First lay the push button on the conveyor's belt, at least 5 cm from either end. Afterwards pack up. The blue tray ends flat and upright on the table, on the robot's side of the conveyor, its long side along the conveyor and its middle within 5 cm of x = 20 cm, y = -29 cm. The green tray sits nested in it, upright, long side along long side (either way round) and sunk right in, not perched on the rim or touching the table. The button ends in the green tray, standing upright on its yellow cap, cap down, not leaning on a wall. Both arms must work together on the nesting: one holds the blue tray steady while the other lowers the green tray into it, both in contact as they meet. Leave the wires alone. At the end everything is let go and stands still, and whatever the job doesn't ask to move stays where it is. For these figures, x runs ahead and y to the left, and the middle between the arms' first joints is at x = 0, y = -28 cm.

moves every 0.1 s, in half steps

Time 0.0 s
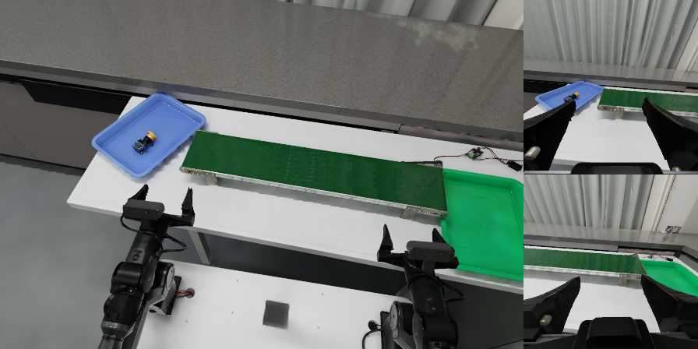C556 R587679335513519597599494488100 L444670356517506598599495484100

L495494506494498506464
L491488511488494510464
L482472531472490524478
L476452550460486534500
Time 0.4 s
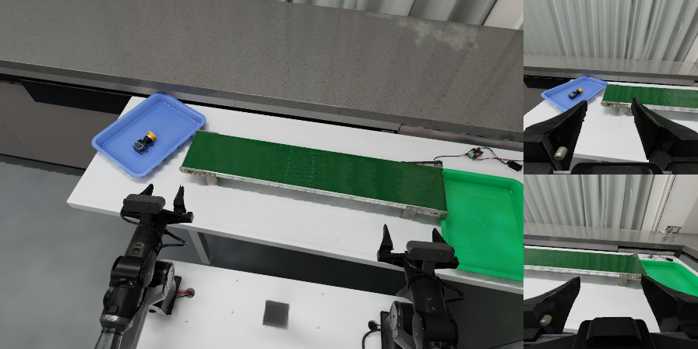C556 R587679335513519597599494488100 L443669358512518598599500488065

L465446576450488541500
L459452595442492543500
L452472607441498538500
L464484585457504524500
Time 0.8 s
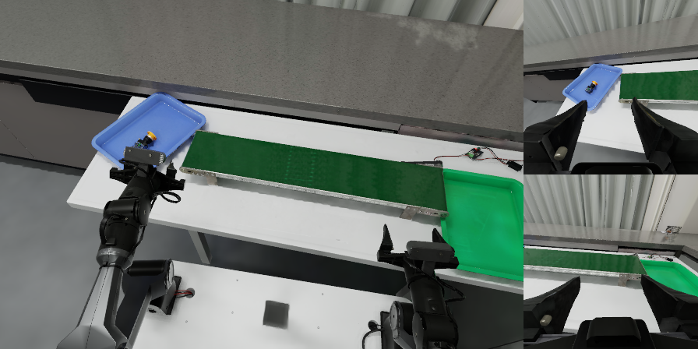C556 R587679335513519597599494488100 L435663372498550587597520490065

L463494596457510518500
L453510611453514511500
L438522629449518510500
L428542623453522504500
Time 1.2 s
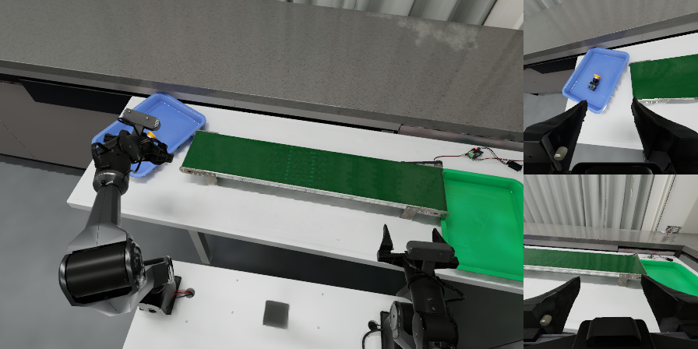C556 R587679335513519597599494488100 L426668392498573569595523477065

L427554615459526496500
L427564601465528490500
L430568591472530486500
L434572575479530481500
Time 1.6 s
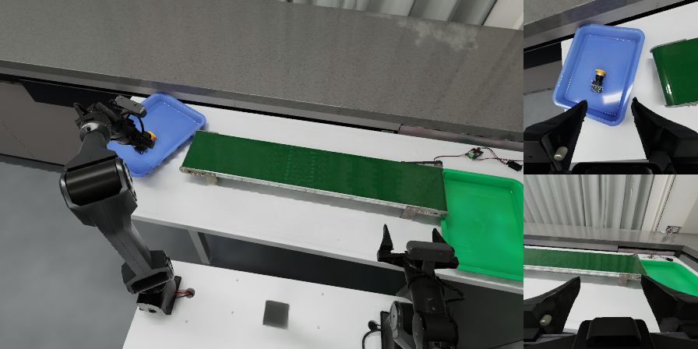C556 R587679335513519597599494488100 L410684410508586550591514461065

L436572564485530478500
L452558547491526478500
L465540534495524478500
L488508523500520481500
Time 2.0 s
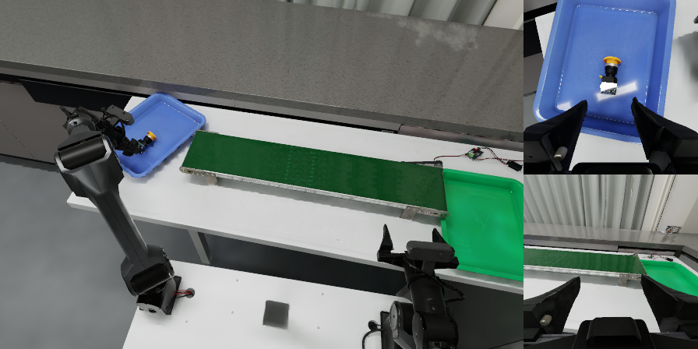C556 R587679335513519597599494488100 L396703418519590540587503451065

L503484516505516484500
L519460509507512487500
L527446506509508489500
L530440503509508489500
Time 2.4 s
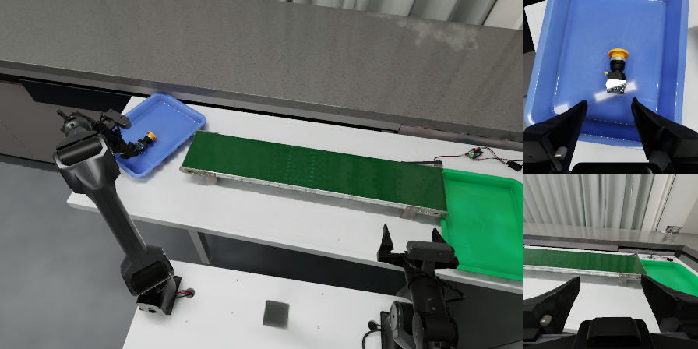C556 R587679335513519597599494488100 L394707419522590538586501449065

L530438503509506489500
L530438503507506489500
L530440503507506489500
L527446500508506491500
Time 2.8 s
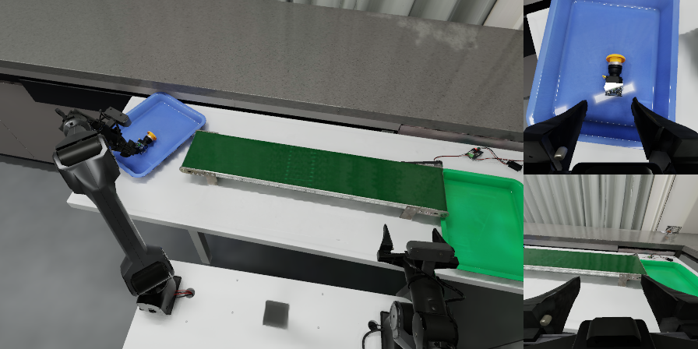C556 R587679335513519597599494488100 L395704419525588540585499448065

L521458500505504494500
L514476498
L508492498
L504500499
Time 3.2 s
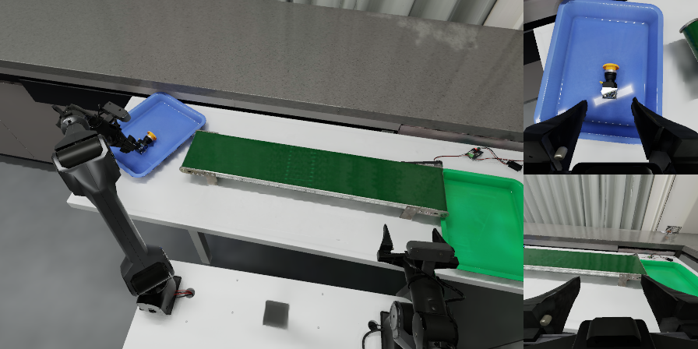C556 R587679335513519597599494488100 L397700419527587541584499446065

hold
hold
hold
L500520506500504500500
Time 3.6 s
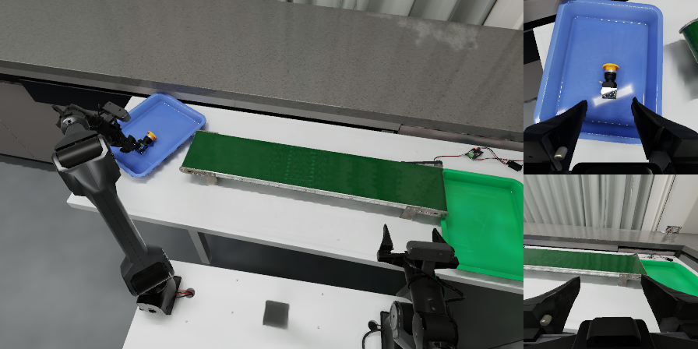C556 R587679335513519597599494488100 L397700419527587541584499446065

L498538513500508500500
L502550520500508500500
L507558521
L509552520
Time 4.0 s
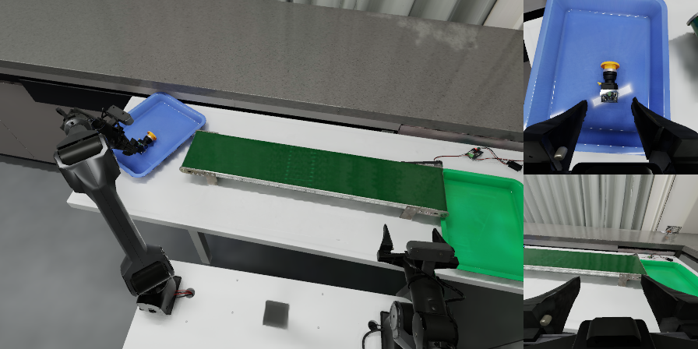C556 R587679335513519597599494488100 L398706421530587539583497444065

L505536517
L505530515
L502526514
L504526513
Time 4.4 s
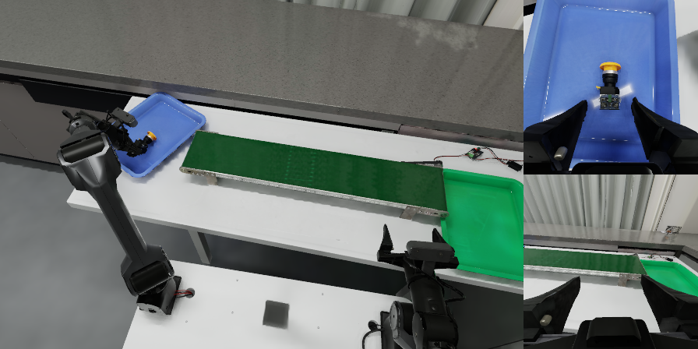C556 R587679335513519597599494488100 L399710423530587539583497444065

L504526511
L504524511
L502524512
L502524512
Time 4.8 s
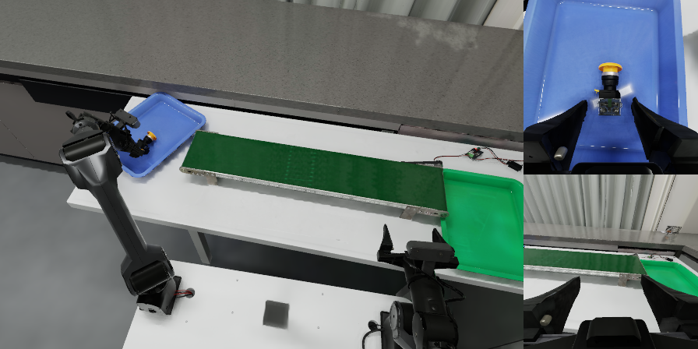C556 R587679335513519597599494488100 L400712424530587539583497444065

L500520508
L500514506
L499510504
L499510503
L499510503
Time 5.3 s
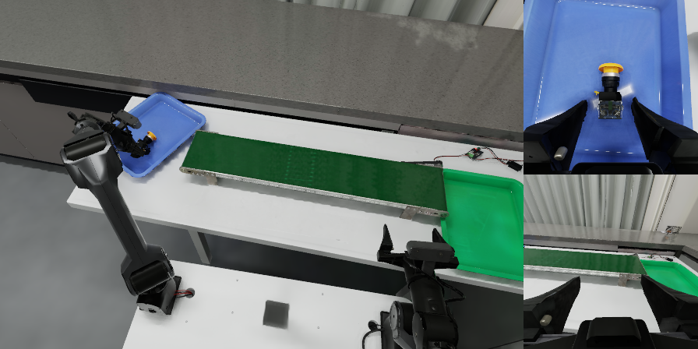C556 R587679335513519597599494488100 L400713425530587539583497444065

L499510503
L499508503
L500506500
hold
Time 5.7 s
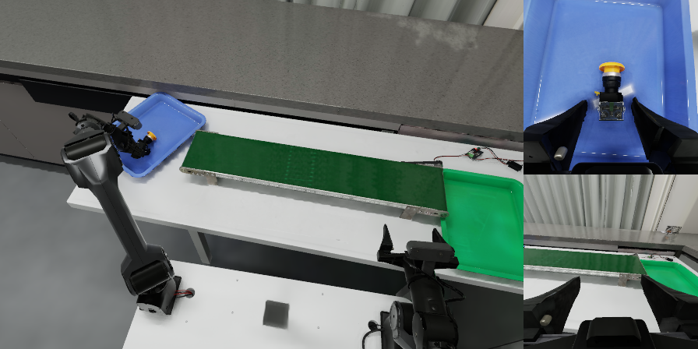C556 R587679335513519597599494488100 L400714425529587539583498444065

hold
hold
hold
L502500499500500500460
L502500499500500500460
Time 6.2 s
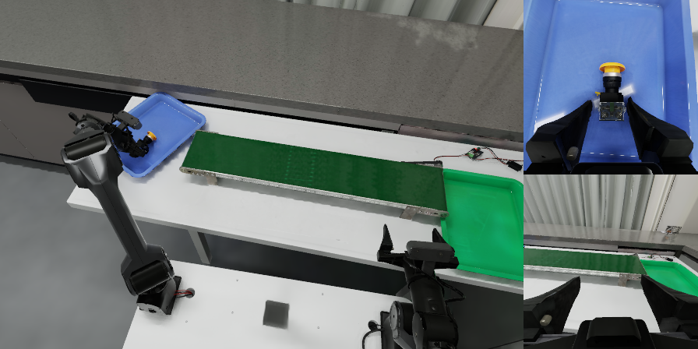C556 R587679335513519597599494488100 L400714425529587540582498444043

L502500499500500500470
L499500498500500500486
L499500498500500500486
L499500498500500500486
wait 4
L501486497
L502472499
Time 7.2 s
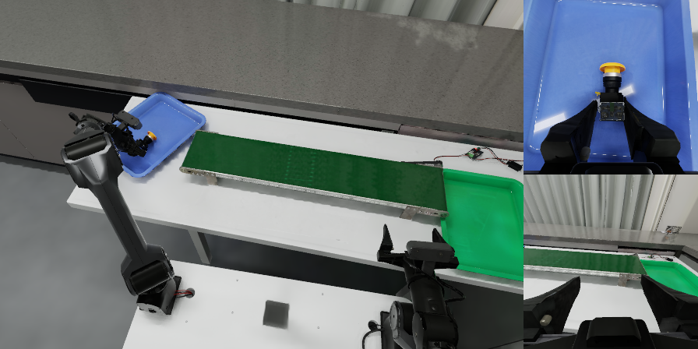C556 R587679335513519597599494488100 L400714425529587540583498444035

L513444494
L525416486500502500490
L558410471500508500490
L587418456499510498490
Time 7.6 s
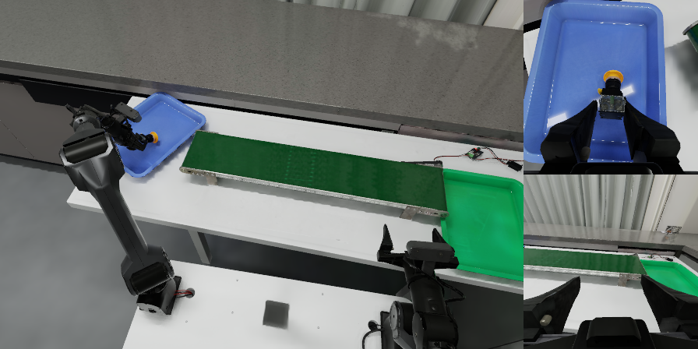C556 R587679335513519597599494488100 L405703423529587540582500443034

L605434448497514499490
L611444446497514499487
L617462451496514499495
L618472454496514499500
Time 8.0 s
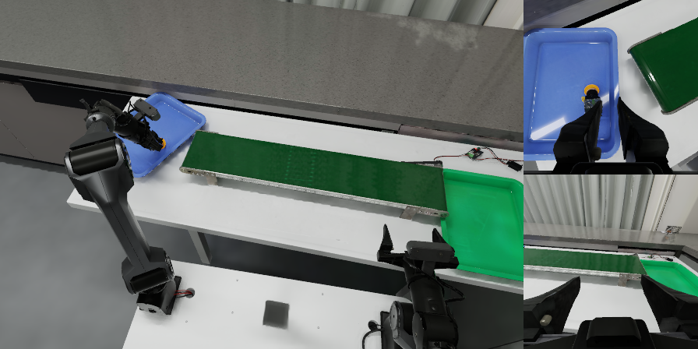C556 R587679335513519597599494488100 L424693415533587537577499436021

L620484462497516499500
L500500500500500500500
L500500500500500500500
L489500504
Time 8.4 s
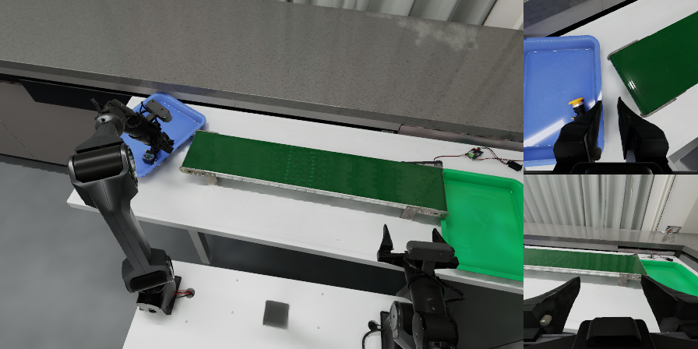C556 R587679335513519597599494488100 L431691412534587536574498433021

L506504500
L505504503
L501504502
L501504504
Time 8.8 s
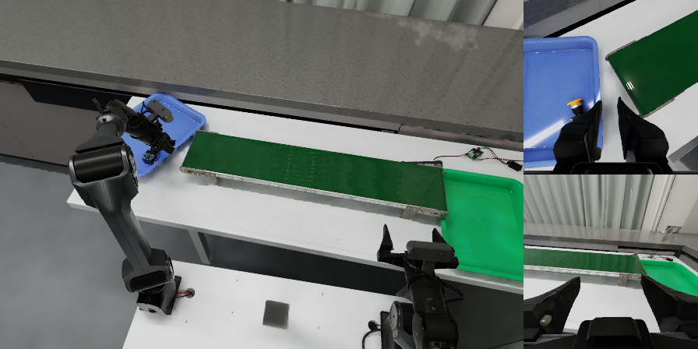C556 R587679335513519597599494488100 L432691411535587536574498433021

L490508503498496501534
L478512503496490501534
L450520501494478502520
L425530501491468505500
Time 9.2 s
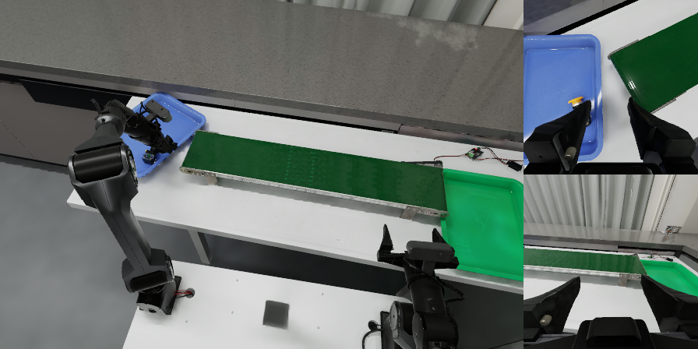C556 R587679335513519597599494488100 L429691411533587537577498436053

L402540495489458506500
L395546491487456506500
L407542490489460506500
L419538488491466505500
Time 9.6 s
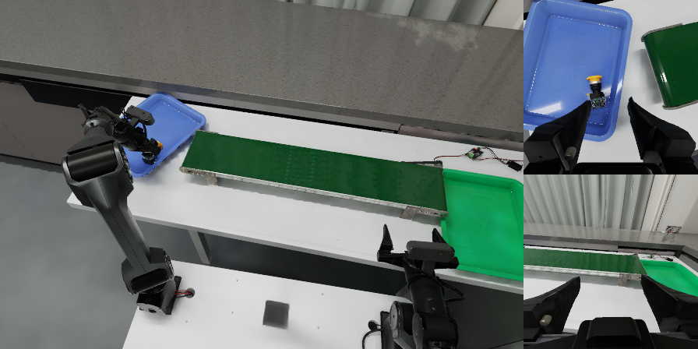C556 R587679335513519597599494488100 L415696410523590538589497454053

L440530490493476504500
L454524494495482504500
L470518497497490503500
L479514498497494503500
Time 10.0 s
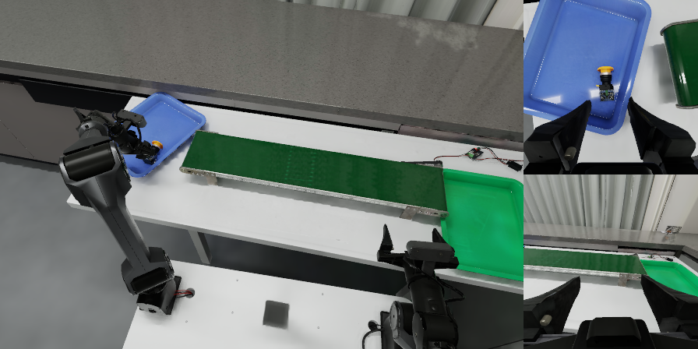C556 R587679335513519597599494488100 L410698409519590539592497462053

L485514498497496503500
L487512498
L487512498
L487512500
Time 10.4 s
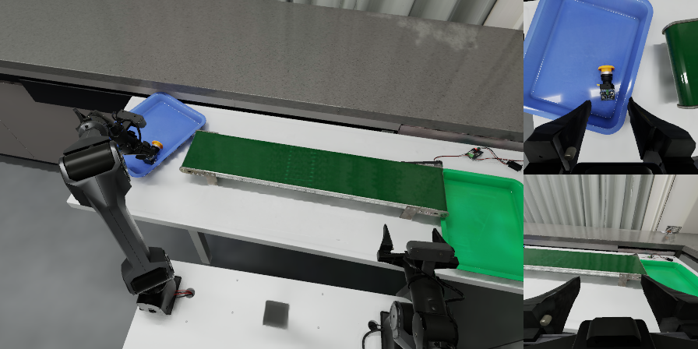C556 R587679335513519597599494488100 L409699409518591538593497462053

L487510500
L492506500
L494502502
hold
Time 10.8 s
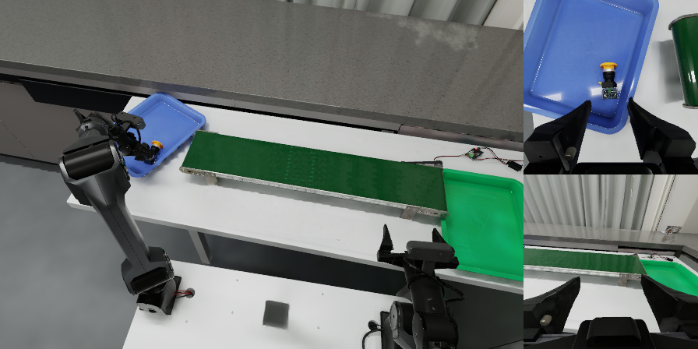C556 R587679335513519597599494488100 L408700409517591537593497463053

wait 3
L498512507500498500495
L497526511503494501495
L499540517503494501500
L502544518502494499500
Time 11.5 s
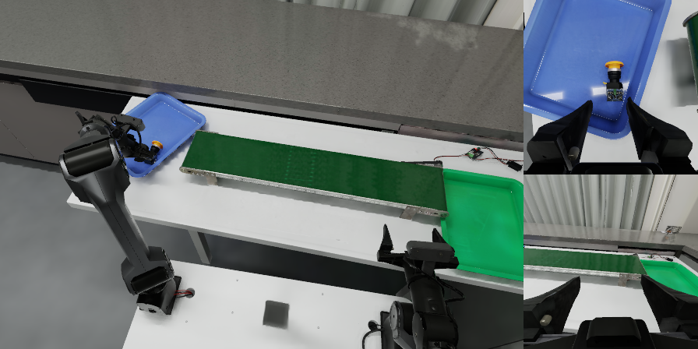C556 R587679335513519597599494488100 L406704410515591538594499467049

L507536515
L511530513
L512524511
L514522510
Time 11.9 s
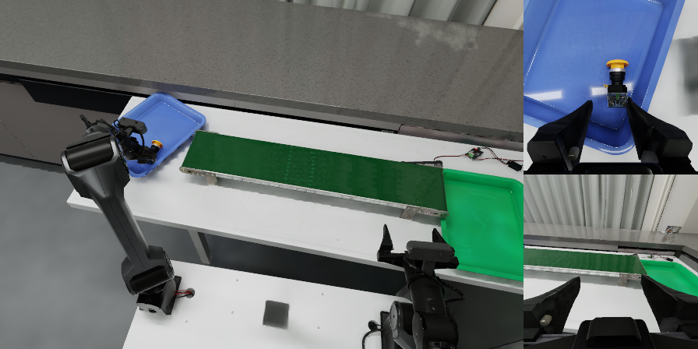C556 R587679335513519597599494488100 L406709412515591539595498469049

L513516508
L513520507
L514526506
L514532506
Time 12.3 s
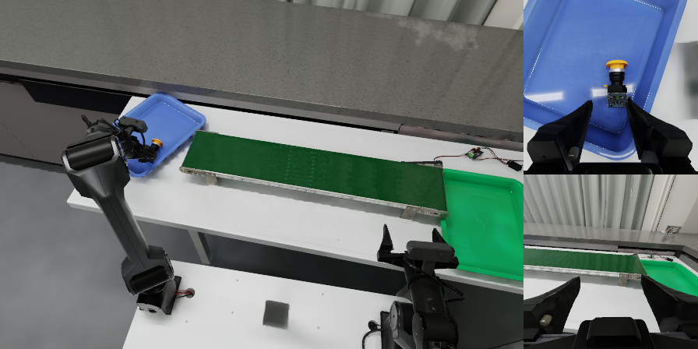C556 R587679335513519597599494488100 L406709414514590541595499469049

L514534504
L515536502
L515538500494504500500
L516538497494504500500
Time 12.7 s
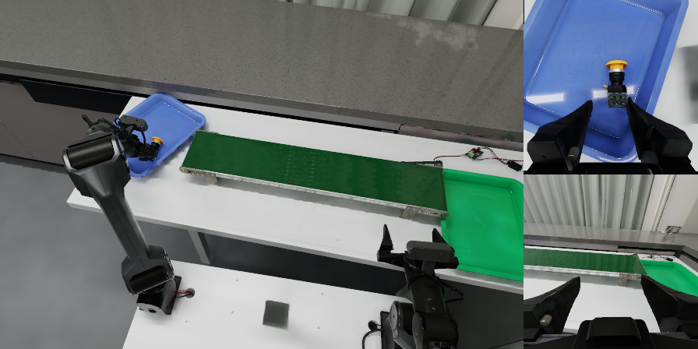C556 R587679335513519597599494488100 L406709415513589543595500470049

L515538493494504500500
L516538491491504499500
L515538489491504499500
L515538489491504499500
L515538489491506499500
L515538489491506499500
L515538489491506499500
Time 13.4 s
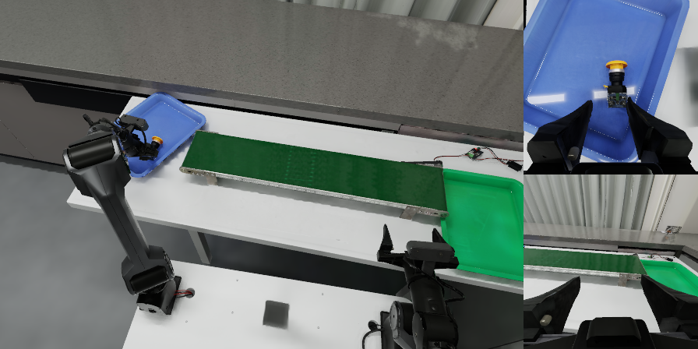C556 R587679335513519597599494488100 L406709416513589543595501470049

L515538489491504497471
L515538487491504497471
L512538486491504499484
L507538483491504499500
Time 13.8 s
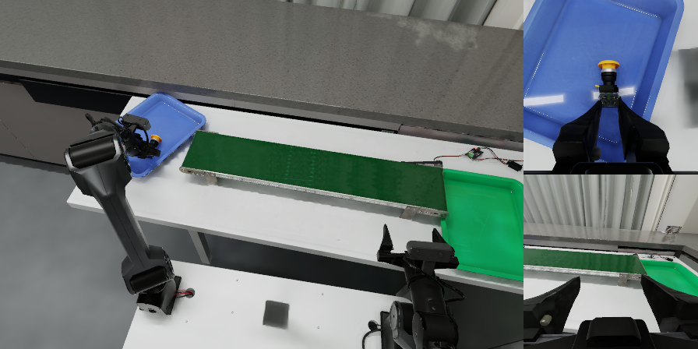C556 R587679335513519597599494488100 L408709417514589543595500469021

L507536483491504499500
L507536483491504499500
L505536484491502499500
L507536483491502499500
L507536483491502499500
L507536483491502499500
L505536484491502499500
L507536483491502499500
L507536483491502499500
L507536483491502499500
L507536483491502499500
L502520479491502499500
L498504473491502499500
L494488466491502499537
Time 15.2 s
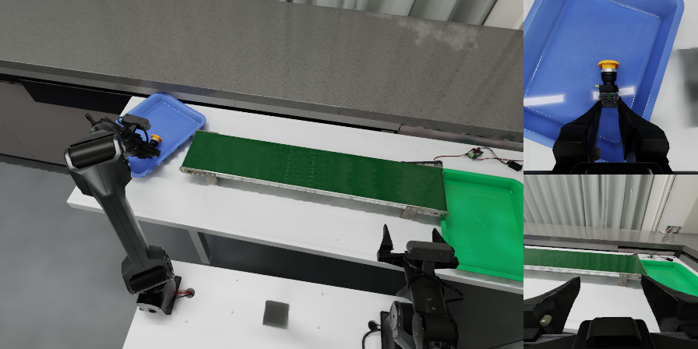C556 R587679335513519597599494488100 L407709416514589543595500469028

L488472462491504499537
L492466467493504498523
L500460479497504499505
L503468489
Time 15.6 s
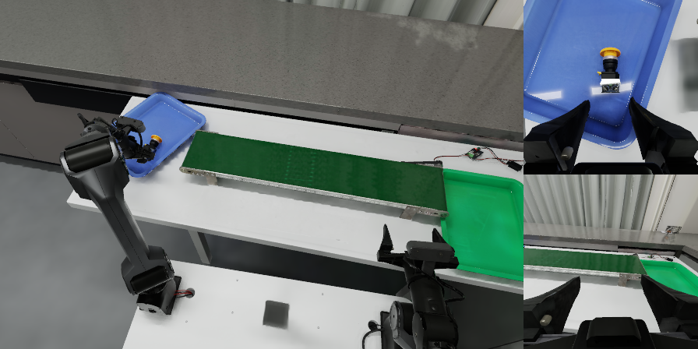C556 R587679335513519597599494488100 L406707411515591538595498468057

L503476497
L504480499
L506482498
L506482498
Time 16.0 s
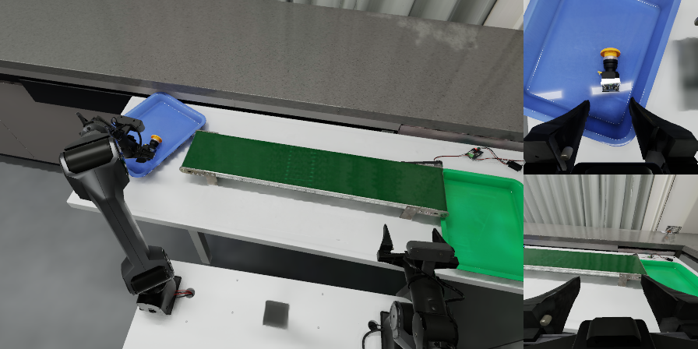C556 R587679335513519597599494488100 L405706411515591538595498468058

L504482499
L504486499
L502492499
hold
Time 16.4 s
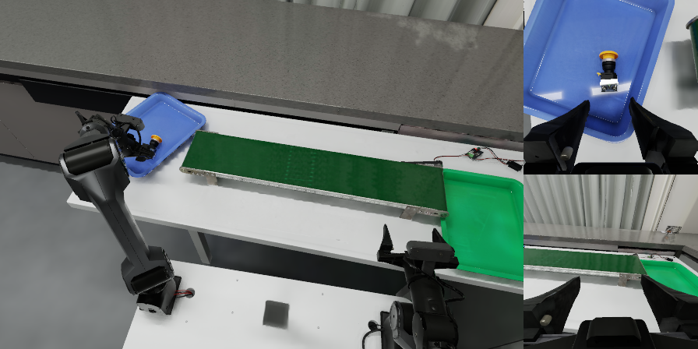C556 R587679335513519597599494488100 L406704411515591539594498467058

hold
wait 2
L502502512492498502506
L505506523485498505506
L507514536477496507500
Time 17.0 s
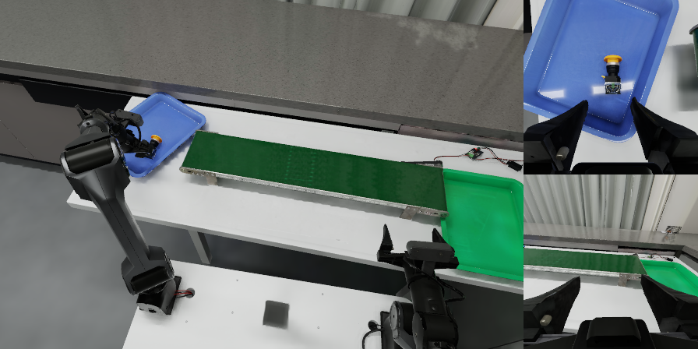C556 R587679335513519597599494488100 L405702413513592537595499468063

L515528539469496508500
L512528524475496506500
L509534514484496503500
L506536506492498502500
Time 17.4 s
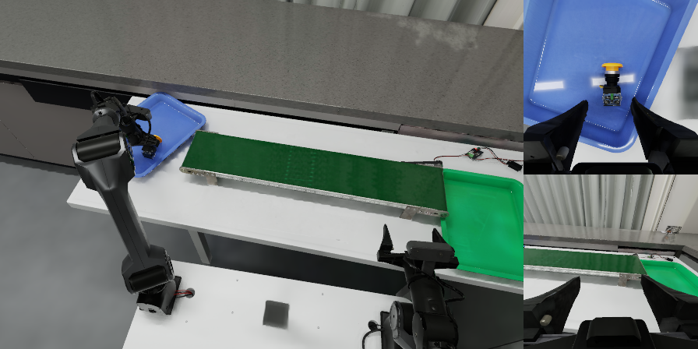C556 R587679335513519597599494488100 L407706418510596525595498470063

L505538509
L500528508
L501524510
L501522510
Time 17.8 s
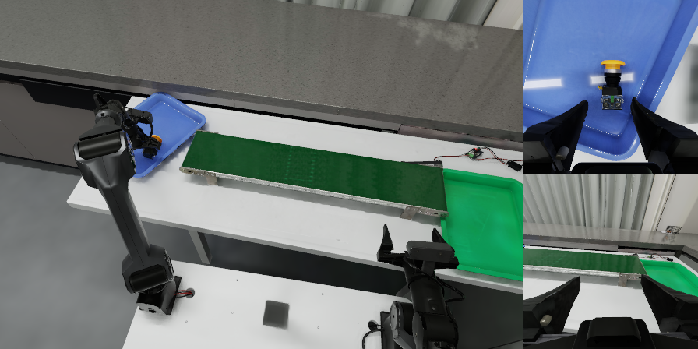C556 R587679335513519597599494488100 L407709418510597523596497471063

L502524512
L501526510
L500522508
L502520508
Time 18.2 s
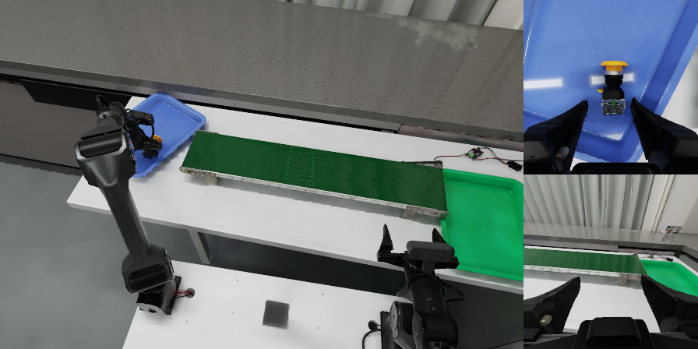C556 R587679335513519597599494488100 L407712419510597523596497471063

L502520508
L504516507
L504514505
L504510505
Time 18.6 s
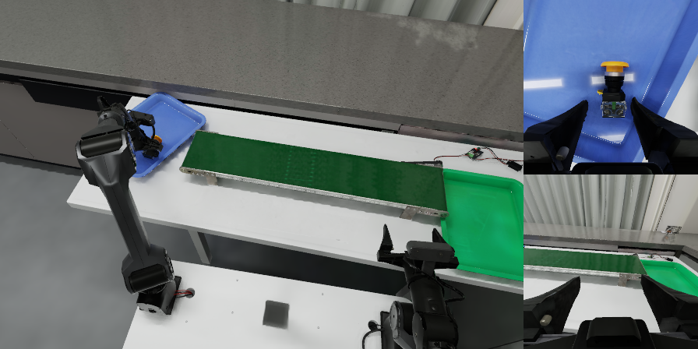C556 R587679335513519597599494488100 L407713419509597523596498471063

L503510503
L503510503
L504510505
L503508503
L502506499
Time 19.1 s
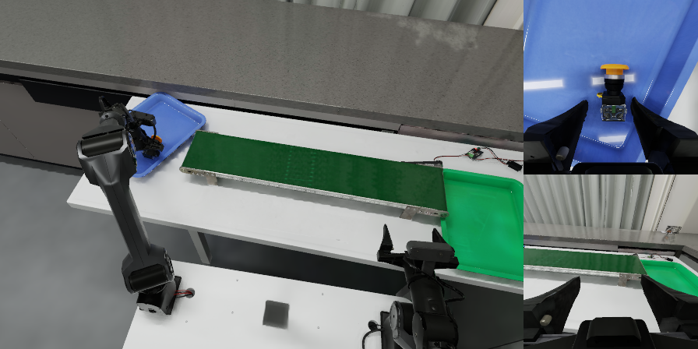C556 R587679335513519597599494488100 L407714420509597524596499471063

L499504498
hold
hold
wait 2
L500500500500500500460
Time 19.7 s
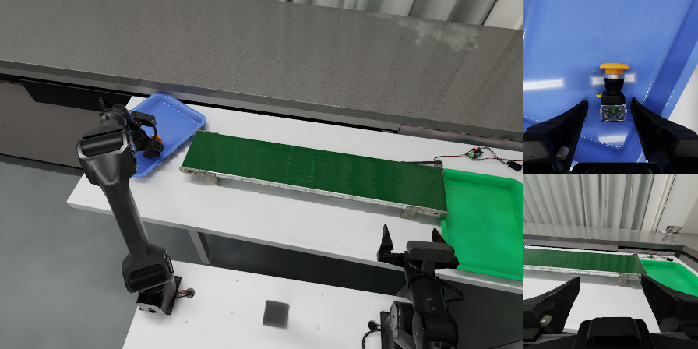C556 R587679335513519597599494488100 L407714420509597524596498471063

L500500500498500501460
L500500500500500500471
L500500500500500500486
L500500500500502500486
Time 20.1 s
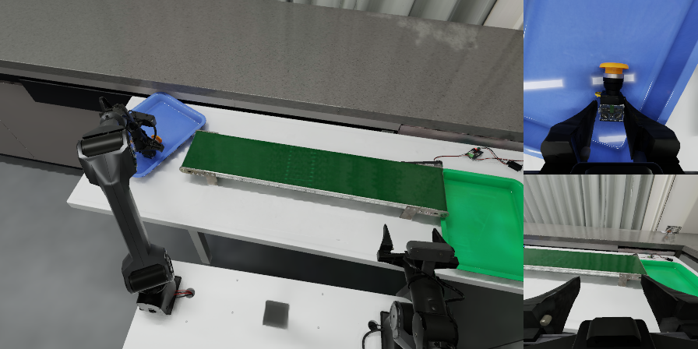C556 R587679335513519597599494488100 L407714420509597524596498471035

L500500500500502500486
hold
hold
hold
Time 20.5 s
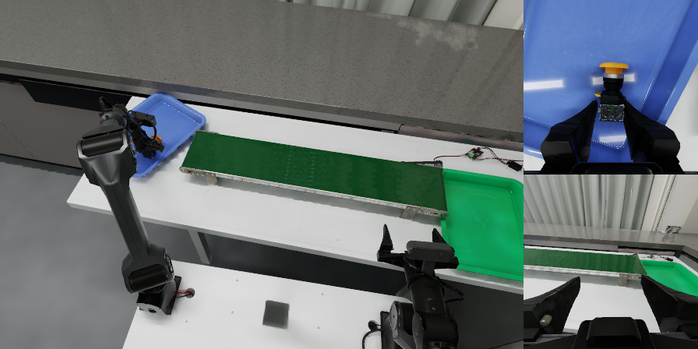C556 R587679335513519597599494488100 L407714420509597524595499470035

hold
L500484500
L502468499
L516436491
L527406485500504500490
L556392472503510501490
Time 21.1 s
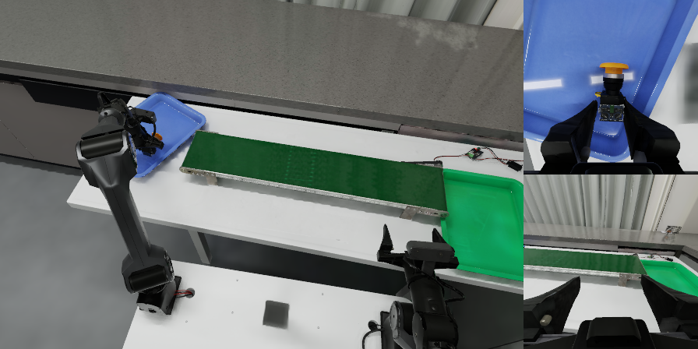C556 R587679335513519597599494488100 L410707418510597522595498468035

L582392460503514501490
L605416454500520500490
L617440451497524499490
L627466456497528499490
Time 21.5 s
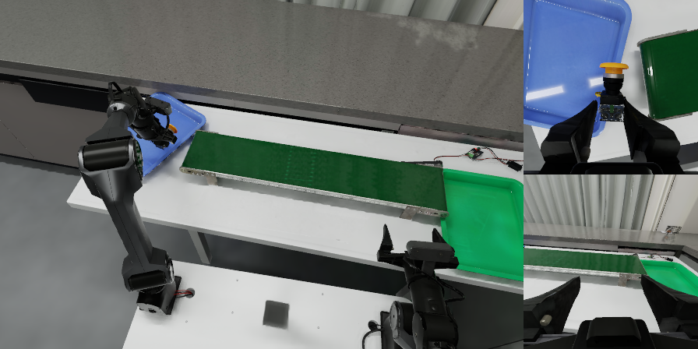C556 R587679335513519597599494488100 L427693413513597523590498457035

L632484459498530501490
L637494463498532501490
L636496466500532500490
L635496470502532499490
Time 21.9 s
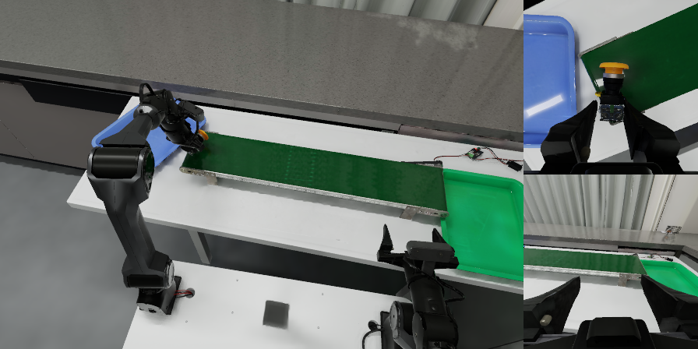C556 R587679335513519597599494488100 L447692407517597518581497441035

L636496472503530501490
L636496474503530501490
L636498474503530501490
L617500480502528499490
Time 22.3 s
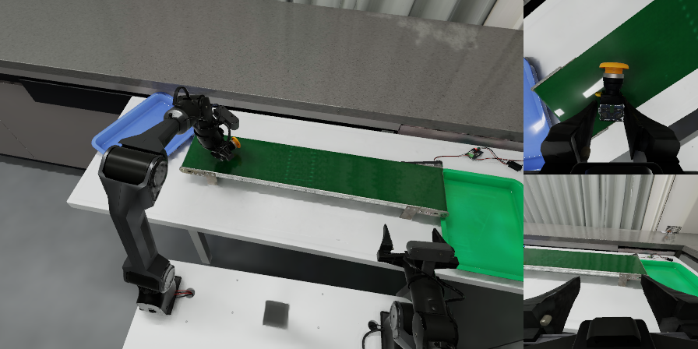C556 R587679335513519597599494488100 L473692401520597514566497425035

L603504487504524499490
L561522495502512499490
L528532504
L509530508
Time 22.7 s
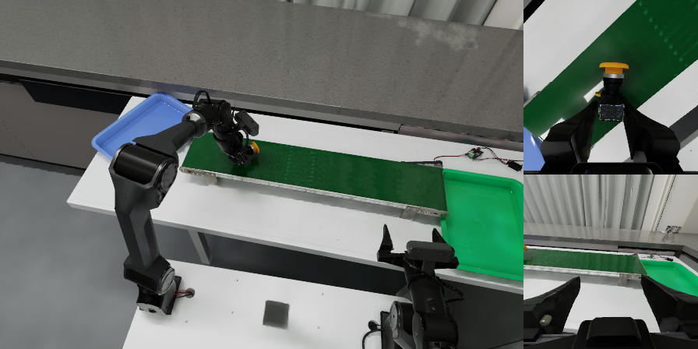C556 R587679335513519597599494488100 L484694399522597513559498419035

L500528506
L499518504
L499512504
L499508504
